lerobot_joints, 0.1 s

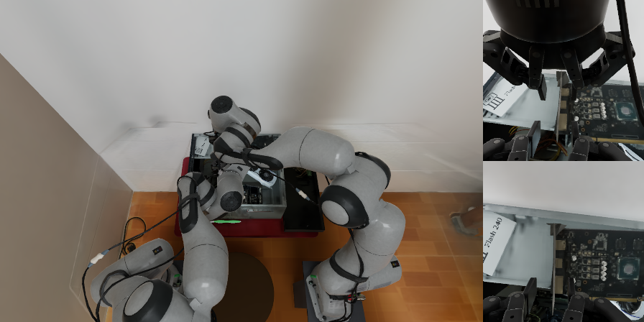R joints 11 21 35 -101 -22 124 49, 521 83 240, 19 1 -98, 10 -99 1, 40. L joints 35 -44 -80 -157 -4 180 -58, 462 77 238, 79 8 -61, 11 -99 0, 40. Camera -89 17 1222, 48 0 -88, 0 -100 0
{"right_j1.pos": 10.5, "right_j2.pos": 20.8, "right_j3.pos": 35.4, "right_j4.pos": -100.6, "right_j5.pos": -22.3, "right_j6.pos": 124.1, "right_j7.pos": 48.7, "right_grip.pos": 45, "left_j1.pos": 34.6, "left_j2.pos": -44.4, "left_j3.pos": -80.2, "left_j4.pos": -157.2, "left_j5.pos": -4.0, "left_j6.pos": 179.8, "left_j7.pos": -57.5, "left_grip.pos": 44}

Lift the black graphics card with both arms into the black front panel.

{"right_j1.pos": 10.5, "right_j2.pos": 21.1, "right_j3.pos": 35.3, "right_j4.pos": -100.5, "right_j5.pos": -22.3, "right_j6.pos": 124.3, "right_j7.pos": 48.7, "right_grip.pos": 45, "left_j1.pos": 34.6, "left_j2.pos": -44.4, "left_j3.pos": -80.2, "left_j4.pos": -157.2, "left_j5.pos": -4.0, "left_j6.pos": 179.7, "left_j7.pos": -57.5, "left_grip.pos": 45}
